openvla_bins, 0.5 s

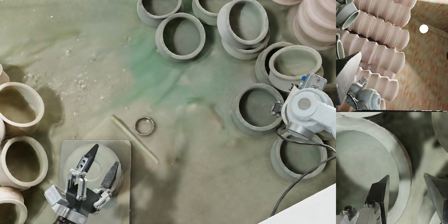R 323 12 1180, 7 6 100, 89 44 -9, 40. L -125 88 860, 42 -85 32, -32 -47 -82, 91. Camera 1202, 0 -31 -95

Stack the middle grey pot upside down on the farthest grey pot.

129 128 141 128 129 129 98 128 128 128 128 128 128 228
